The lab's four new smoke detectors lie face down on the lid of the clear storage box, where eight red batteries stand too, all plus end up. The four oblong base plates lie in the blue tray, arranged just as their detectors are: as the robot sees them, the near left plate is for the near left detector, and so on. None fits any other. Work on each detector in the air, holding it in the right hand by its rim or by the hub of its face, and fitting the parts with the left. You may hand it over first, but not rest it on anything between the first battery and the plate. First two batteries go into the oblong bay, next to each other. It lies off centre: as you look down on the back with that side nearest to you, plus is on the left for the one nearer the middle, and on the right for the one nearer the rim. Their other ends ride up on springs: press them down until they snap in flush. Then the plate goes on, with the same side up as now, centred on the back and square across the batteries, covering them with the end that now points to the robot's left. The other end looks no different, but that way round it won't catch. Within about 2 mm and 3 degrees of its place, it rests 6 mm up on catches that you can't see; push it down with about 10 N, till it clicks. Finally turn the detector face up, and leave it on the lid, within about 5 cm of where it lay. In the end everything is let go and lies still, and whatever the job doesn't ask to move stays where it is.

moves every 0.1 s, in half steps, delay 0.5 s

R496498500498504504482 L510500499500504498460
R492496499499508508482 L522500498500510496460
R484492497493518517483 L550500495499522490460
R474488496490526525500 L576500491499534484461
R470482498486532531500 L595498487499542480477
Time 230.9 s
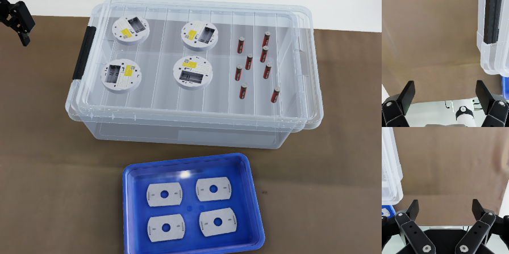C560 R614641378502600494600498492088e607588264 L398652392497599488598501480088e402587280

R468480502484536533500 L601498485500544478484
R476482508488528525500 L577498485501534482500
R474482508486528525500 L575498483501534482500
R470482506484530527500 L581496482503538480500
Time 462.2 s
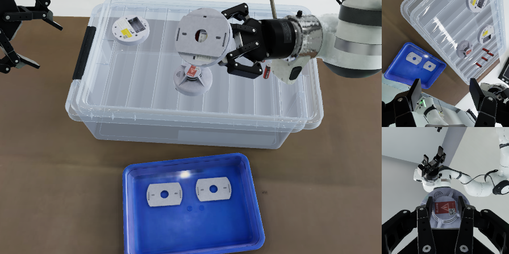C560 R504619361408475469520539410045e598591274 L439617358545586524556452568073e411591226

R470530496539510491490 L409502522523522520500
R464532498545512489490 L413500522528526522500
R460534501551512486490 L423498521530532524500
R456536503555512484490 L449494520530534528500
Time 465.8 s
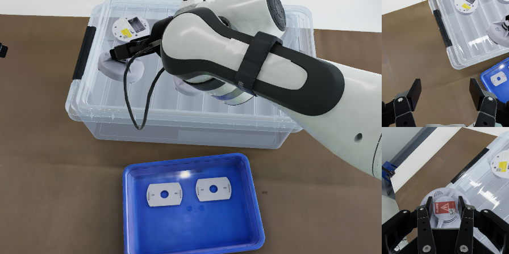C560 R461645379422557527557545569045e582594271 L410622362520586546592500461073e397596215

R464572533530482474490
R468558528523486482490
R472556526517488487490
R474552524513490491490
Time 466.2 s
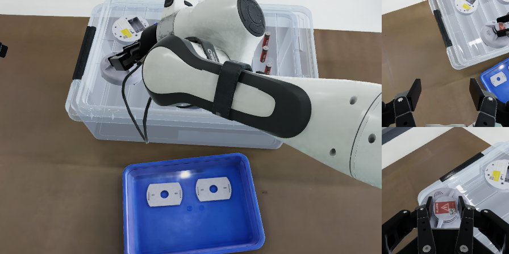C560 R459652382431564534555517581045e577596274 L410622362520586546592499461073e397596215

R475548520512492493490
R475540518512492493490
R475538514510492495490
R475534512510490495490
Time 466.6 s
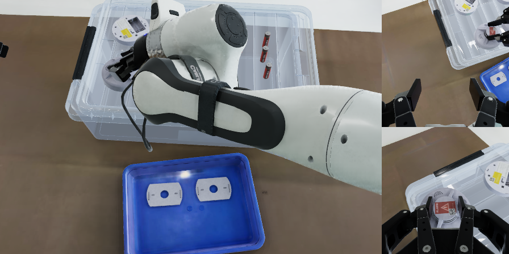C560 R457660384435567536553506584045e574599276 L411622362520586546592500461073e397596215

R475534510510490495490
R477534510510490495490
R479530509508492497490
R481530509508492497490
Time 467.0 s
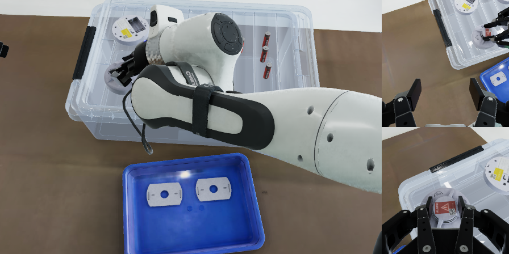C560 R457665385436567537554505584045e572600277 L411622362520587546592499461073e397596216

R481530509508492497490
R482526507508492497490
R482522507508492497490
R482518507506492498490
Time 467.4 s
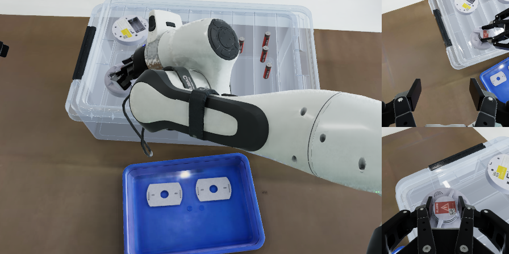C560 R456668385436567537553503585045e571601278 L411622362520587546592499461073e397596216

R484516505506490498490
R484516505506490498490
R484516505506490496490
R484514507506492498490
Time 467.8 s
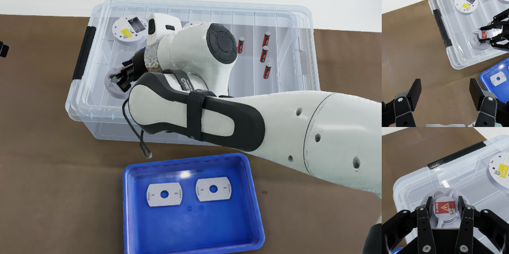C560 R456670386436567538553503584045e571602279 L411622362520587546592499461073e397596216

R486508507504496498490
R488502507
R492502505
R496502502
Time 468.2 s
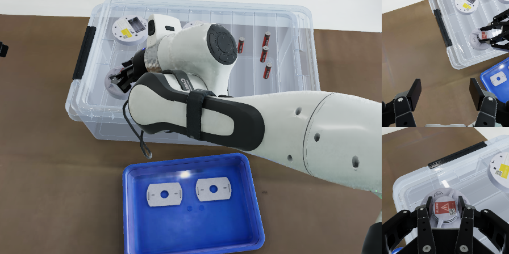C560 R455671386436567537552502586045e571603279 L410622362520587546592499461073e397596216

hold
hold
hold
hold
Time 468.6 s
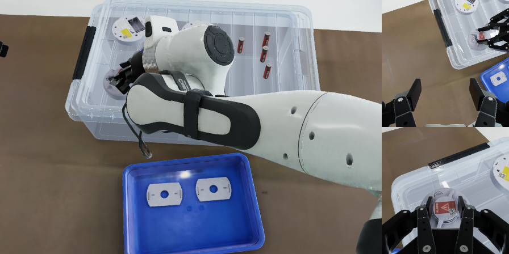C560 R454672386436567537550500586045e570604280 L410622362520587546592500461073e397596216

hold
hold
hold
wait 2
R504502498498500500515
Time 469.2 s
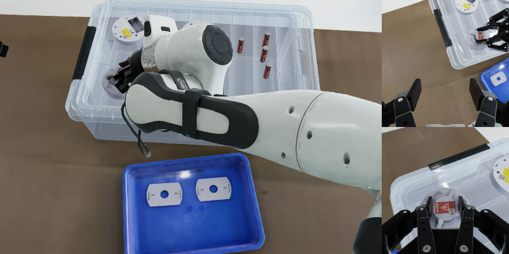C560 R453672387436567537550500586045e569604281 L410622362519587546592500461073e397596216

R504502500498500500515
R504502500498500500515
R504502500498500500511
hold
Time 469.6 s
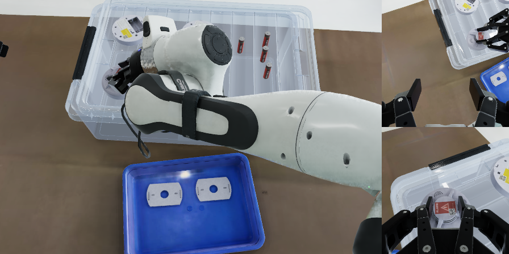C560 R453672387436567537550499587045e569604281 L410622362519587546592500461073e397596216

hold
hold
hold
hold
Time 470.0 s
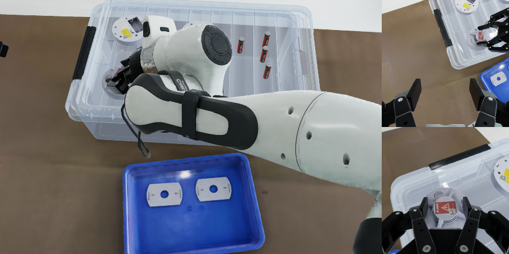C560 R453672387436567537550499587060e569604281 L410622362519587546592500461073e397596216

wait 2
R500492496
R500484496
R504468494 L513504509
R505450492 L525508520
R511434489496502502500 L549514537
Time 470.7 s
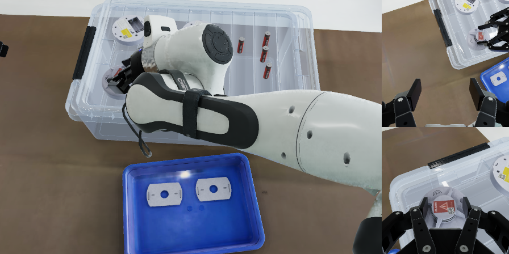C560 R454672387436567537550500587060e569604281 L410622362519587546592500461073e397596216

R517426487494504504500 L566520556
R521426487492506505500 L575524569
R525420484488508507500 L583526576
R527416482486508507500 L588524578500498494500
R531412482483510509500 L592520580500498494500
R525430484486508507500 L575512565499498492500
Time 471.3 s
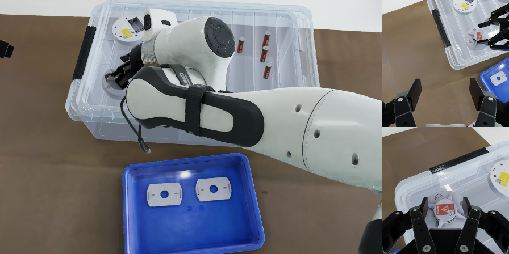C560 R454666386435567536551502586060e571602280 L413623363518587545592501460072e398595217

R533436486485508509500 L577510565499498492500
R539442487485510509500 L579510567499498490500
R547440485481510511500 L589512572501498490500
R541450485485508511500 L576510563501498492500
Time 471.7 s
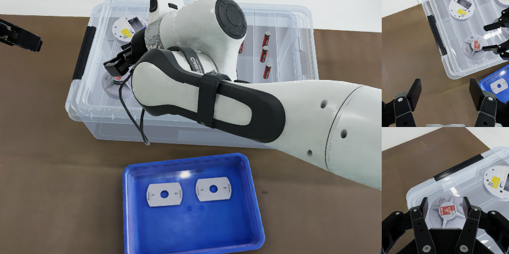C560 R457653385433566534554512583060e575598276 L425628372516588546592503461072e400591224

R555462482483508511500 L579514565499500492500
R571474481481510511500 L581514567499498492500
R587482478477510512500 L589516572499498492500
R577486479483508509500 L576512563499498492500
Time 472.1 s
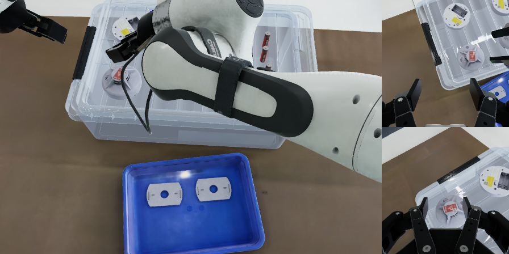C560 R460645384432566533557519580060e579596273 L432630378516588546592503461072e402589231

R583486476483508509500 L577514567500498494500
R586488474481508511500 L577516571
R594490473479510513500 L583518574
R581494476485508509500 L569514565
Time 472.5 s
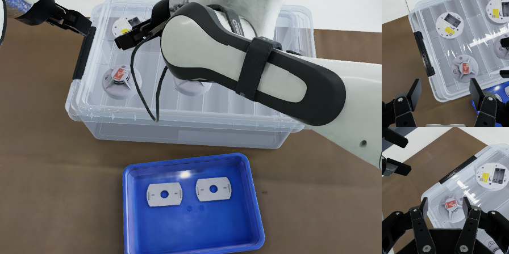C560 R467638384430564530559530575060e583593271 L442632385517588545592503461072e404586239

R582492474485508509500 L571520567
R584490472483508511500 L573524569
R594490473479508513500 L581528573
R579490477485506511500 L569524563
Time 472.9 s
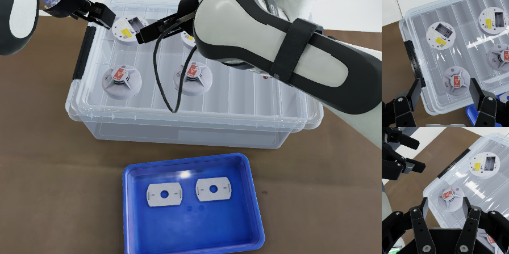C560 R478636383428564527561540568060e588590267 L452635392518588545592501461072e406585248

R581490476485508511500 L571530565
R583488476483508511500 L571534567
R591488476479510511500 L579540569
R575488477483508511500 L570534559
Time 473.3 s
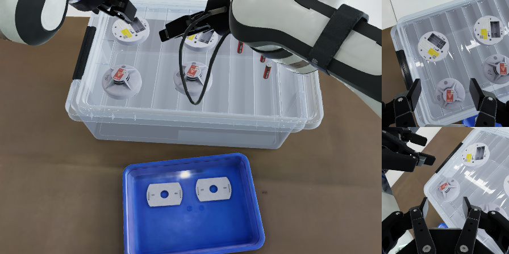C560 R490635382426563524562549561060e594588263 L461638399518588545592501461072e408585257

R577486477483508511500 L572536561
R579486477481510511500 L573540563
R589486476477510514500 L579544567
R571488479483508511500 L568536555
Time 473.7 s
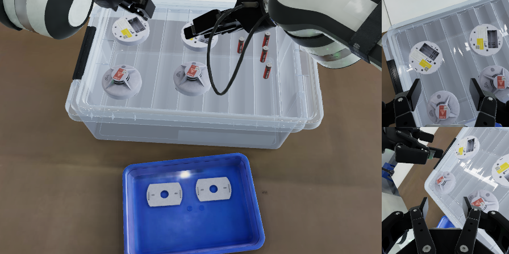C560 R502634382424562521562557554060e598587259 L469643406518588545592501461072e410585267

R573486479481508511500 L560542552
R575486479479510511500 L551546547
R585486478477512514500 L547552545
R567486481483510511500 L541542537
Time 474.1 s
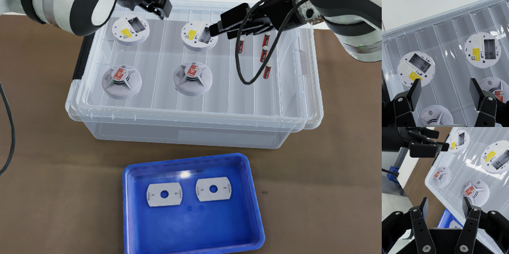C560 R514633381423561518562565545060e602586256 L477648412517588545592501461072e412587276

R571486481483510513500 L534544532
R573484481481510513500 L528548528
R583484480477510514500 L524554524
R565484484483508511500 L521544521
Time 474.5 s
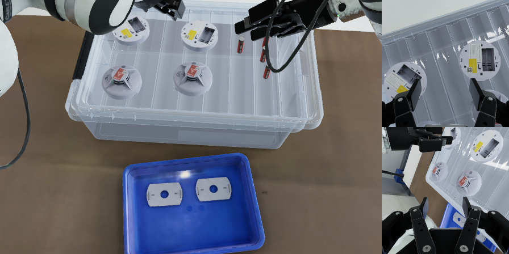C560 R526632380422560515561571535060e605585253 L483654417518588544592501461072e413590284

R567482485483508511500 L519538517
R569480487481510511500 L517532513
R579478487479510511500 L517530511
R564478492485508511500 L515524509
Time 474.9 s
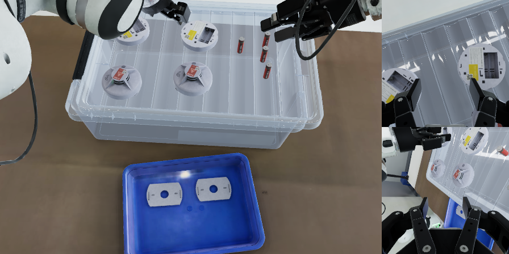C560 R538630379420559512560577524060e607585252 L486661420518588544592501461072e414592289

R566476493483508509500 L515520509
R570476495481508509500 L513516507
R580476497479510509500 L513514507
R564482502484508507500 L513512507
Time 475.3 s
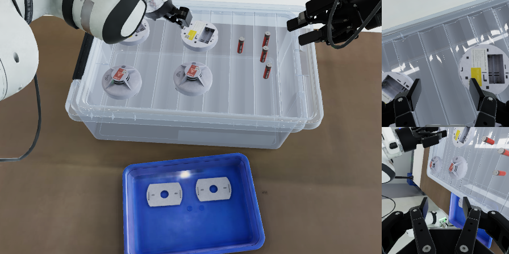C560 R550630377418557509558581513060e609585251 L486665422518588544592500461072e415593291

R561486506484506507500 L513514507
R551490509484506505500 L510512505
R549492513484504505500 L506510504
R545494517486504503500 L502504504
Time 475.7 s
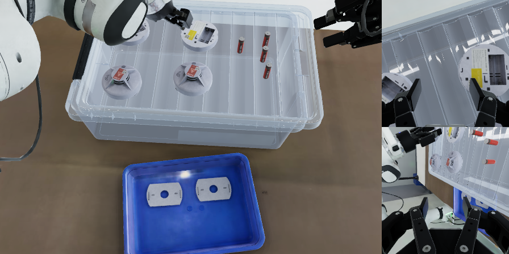C560 R561628375416554506555584502060e611585251 L487666422518588544592500461072e415593292

R537496517488504503500
R529498518490504503500 L498496500
R523496516492502503500 L498496500
R519496517494502502500
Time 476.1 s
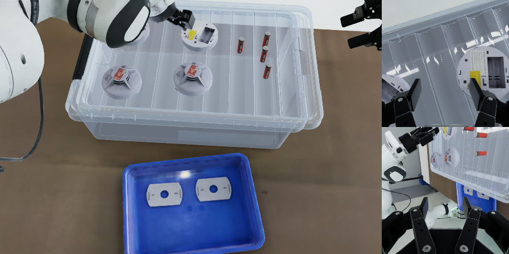C560 R573625373415552504551585492060e612585252 L489668422519587545592500462072e416594293

R519494517494502502500
R519496517496502502500
R519496515496502502500
R515496515
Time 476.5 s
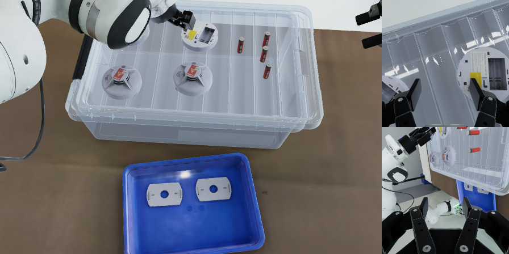C560 R578625373414551502551585486060e613586254 L488668423519587545592500462072e416594293

R509496515
R505496516
R501498516
R501498516
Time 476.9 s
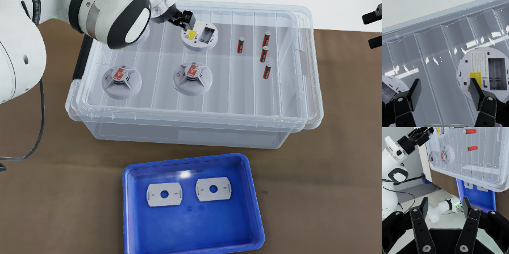C560 R581625373414551501550585484060e613586255 L488668423519587545592500462072e416594293

R501498514
R501498512
R501498508
hold
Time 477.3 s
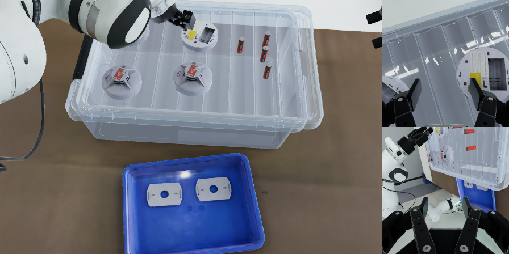C560 R582625373414551501550585483060e613586256 L489668423519587545592500462072e416594293

hold
R500498496
R500498496
R500498496
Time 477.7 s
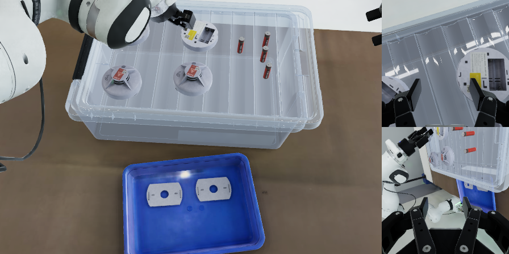C560 R582625375414551501550585482060e613586257 L489668423519587546592500462072e416594293

R498498496
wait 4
L508504497
L516506499
L538510499
L560514498
L574520501
L579526507
L563534514
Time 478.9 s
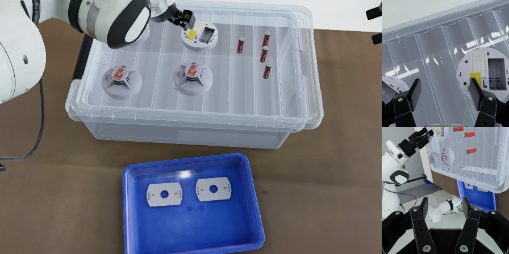C560 R582624375414551501550585482060e613586258 L488668423519587546592500462072e416594293

L547542519
R498504498 L530538522
R498504498 L522532523
R498504498 L519520521
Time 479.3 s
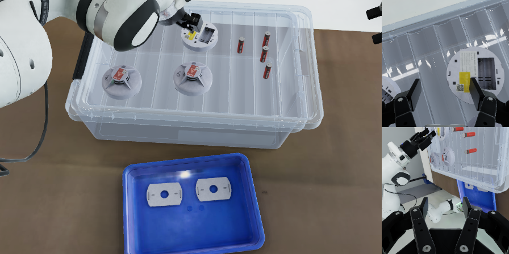C560 R582624375414551502549585482060e613586258 L494668421518587546593501462072e417594293

L519512519
L521508519
L521508519
L521508517
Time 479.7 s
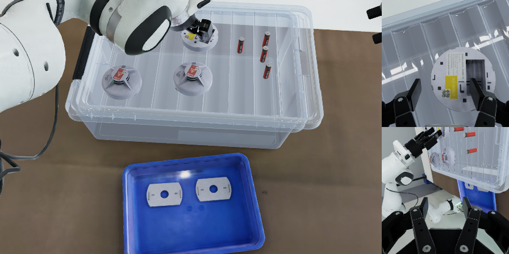C560 R582624375414550502549585483060e613586258 L498673420517588545592501462072e419596296

L521510517
L519510515502500496460
L513508513502500498460
L507504510502500498460
L502500504502500500460
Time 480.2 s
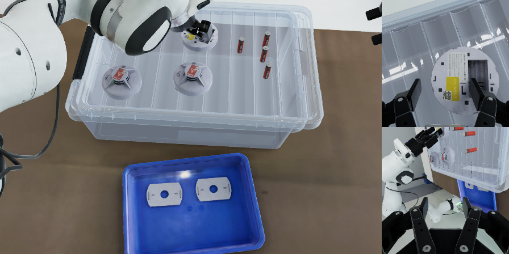C560 R582624374414550501549585482060e613586258 L498674421517588544593501462072e419597297

L500500500500500500460
L498500498500500500460
L498500498500500500460
hold
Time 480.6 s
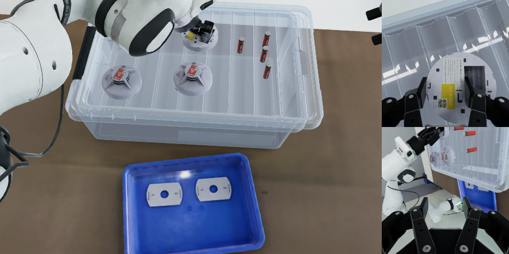C560 R582624374414550501549585482060e613586257 L501675423519587546593500462054e420598299

hold
hold
hold
R496502500496500500510 L498490498
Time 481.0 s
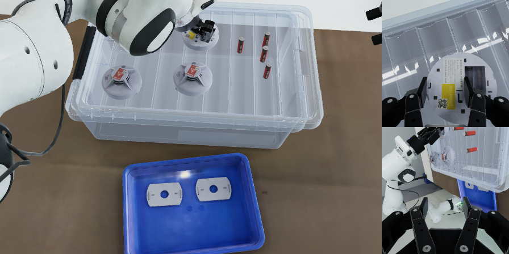C560 R582624374414550501549585482060e613586257 L501675423519587546593500462054e421598299

R492504501492500501510 L498480498
R480506499480500503510 L498452498500506500490
R470508500472500504500 L498426498500510500490
R462510503462500505500 L499404490500524502490
R458512507458500503500 L499392480498538502490
R459514511456498503500 L500398466498548502490
R461512515456498501500 L499408458500554504490
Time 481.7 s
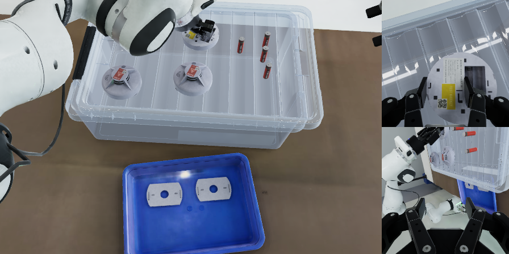C560 R581625374414550501549585482069e613586258 L501675423519587546593500462054e420598299

R463510519456496499500 L503420452502558502490
R465510520456496497500 L506428447502560502490
R465510520456496497500 L508432445504560502490
R465510520456496497500 L508432443506560500490
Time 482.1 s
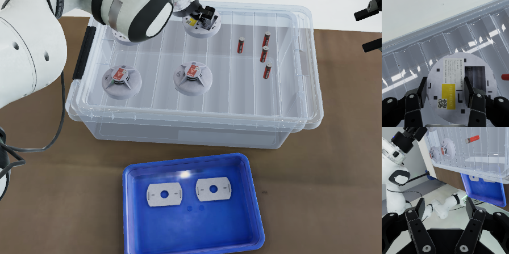C560 R576626372413548495547582469070e612587259 L502663425524586546588501453054e420597298

R465510518456494495500 L510430443508558497490
R465510518456494495500 L510430441510560497490
R465510518457494493500 L510430441512560497490
R467512518457494493500 L510428441514560495490
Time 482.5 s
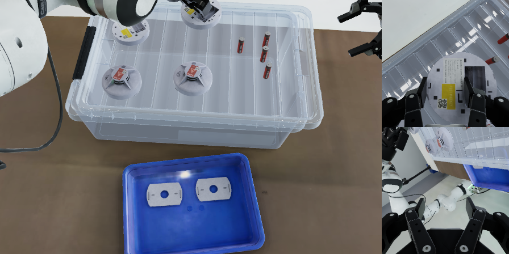C560 R569628372412545485547575453070e610588265 L503653421534585540572503431054e417595295

R467512516457494493500 L512428441516558495490
R467512516457494491500 L514428441518558493490
R467514516457492491500 L514428439519558491490
R465514516457492489500 L516428439519558491490
